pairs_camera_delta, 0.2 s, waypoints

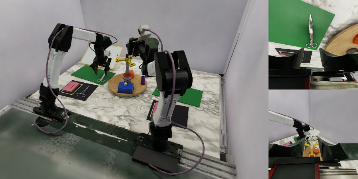R -11 -244 915, -46 -73 51, 88 -31 35, 53. L -229 -118 1191, 2 69 72, 98 12 -15, 65. Camera 673, 0 -80 -59

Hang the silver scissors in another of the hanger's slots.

R: position x=+6 y=-18 z=-11 rotation rx=-7.3 ry=-1.2 rz=-2.4 grip=-41 | L: position x=+0 y=+0 z=+1 rotation rx=+0.3 ry=+0.5 rz=-0.2 grip=+1
